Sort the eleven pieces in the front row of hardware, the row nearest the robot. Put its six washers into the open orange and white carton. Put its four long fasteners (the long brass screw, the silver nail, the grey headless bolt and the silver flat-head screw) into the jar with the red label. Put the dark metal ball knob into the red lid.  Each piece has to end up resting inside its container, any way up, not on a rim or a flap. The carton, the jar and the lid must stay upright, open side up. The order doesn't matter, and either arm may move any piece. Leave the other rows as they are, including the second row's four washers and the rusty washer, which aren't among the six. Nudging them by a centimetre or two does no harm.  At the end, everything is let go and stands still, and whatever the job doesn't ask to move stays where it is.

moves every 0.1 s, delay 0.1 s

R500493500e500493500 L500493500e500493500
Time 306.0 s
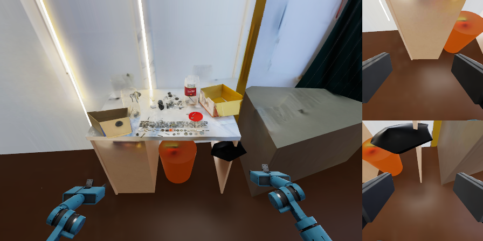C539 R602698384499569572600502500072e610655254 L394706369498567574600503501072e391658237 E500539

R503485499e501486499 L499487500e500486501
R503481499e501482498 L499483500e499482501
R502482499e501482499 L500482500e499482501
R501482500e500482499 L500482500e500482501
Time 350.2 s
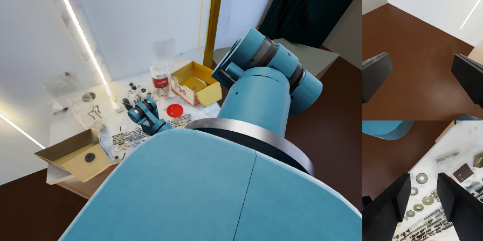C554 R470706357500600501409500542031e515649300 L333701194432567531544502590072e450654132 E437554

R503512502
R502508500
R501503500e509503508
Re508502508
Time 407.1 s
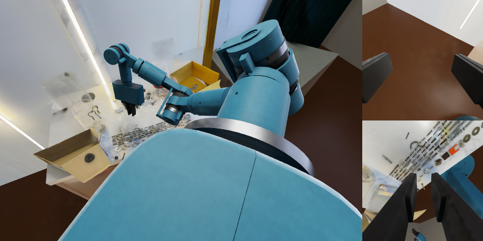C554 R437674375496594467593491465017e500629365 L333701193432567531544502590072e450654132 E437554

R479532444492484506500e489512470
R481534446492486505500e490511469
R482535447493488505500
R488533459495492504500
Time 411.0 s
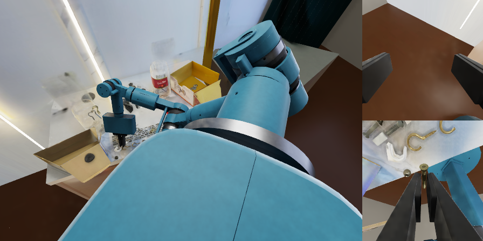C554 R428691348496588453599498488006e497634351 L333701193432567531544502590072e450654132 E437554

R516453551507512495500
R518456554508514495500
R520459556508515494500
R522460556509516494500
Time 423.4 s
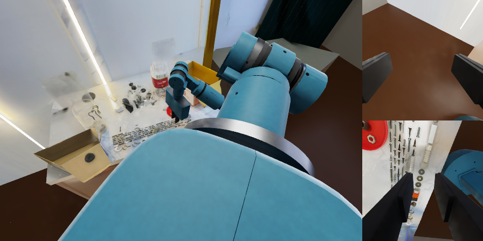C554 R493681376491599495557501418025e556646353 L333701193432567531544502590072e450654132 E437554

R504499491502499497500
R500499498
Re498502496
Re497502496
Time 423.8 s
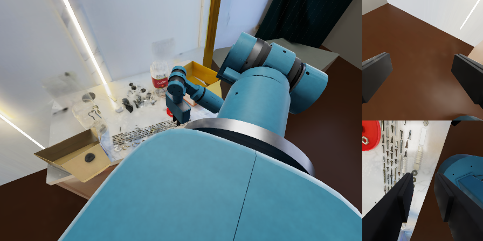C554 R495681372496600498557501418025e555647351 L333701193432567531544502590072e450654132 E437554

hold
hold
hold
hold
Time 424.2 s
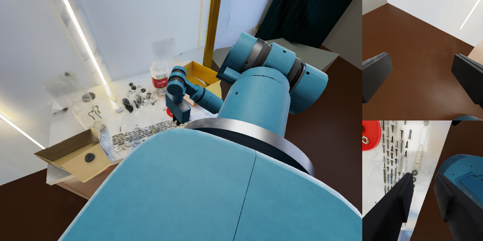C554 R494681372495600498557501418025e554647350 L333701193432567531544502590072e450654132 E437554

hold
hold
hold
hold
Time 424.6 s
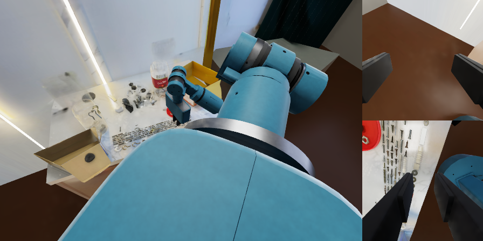C554 R494681372495600498557501418025e554647350 L333701193432567531544502590072e450654132 E437554

hold
hold
hold
hold
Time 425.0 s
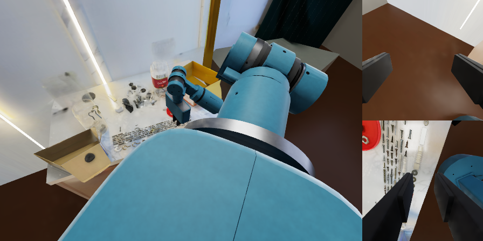C554 R494681372495600498558501418025e554647350 L333701193432567531544502590072e450654132 E437554

hold
hold
hold
hold
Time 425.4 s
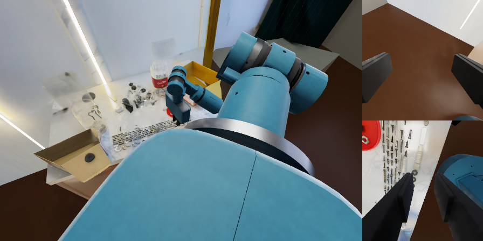C554 R494681372495600498558501418025e554647350 L333701193432567531544502590072e450654132 E437554

done
